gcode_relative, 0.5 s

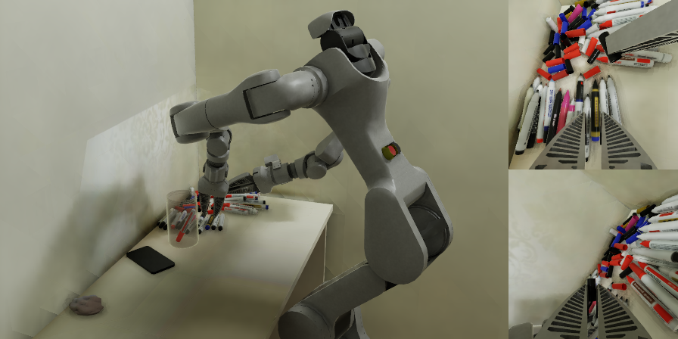R 551 -219 94, 83 44 -33, -8 -51 -86, 14. L 543 -113 36, 33 -20 -92, -84 -50 -19, 25. Base. Camera -742 1300 894, 57 -74 -34, -79 -61 0

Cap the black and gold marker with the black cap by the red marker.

T1 G91 G1 X-0.7 Y1.2 Z-0.7 A0.2 B0.1 C0.0 S0.0
T2 G91 G1 X-0.7 Y-0.3 Z-7.4 A0.0 B-0.3 C-0.1 S11.4
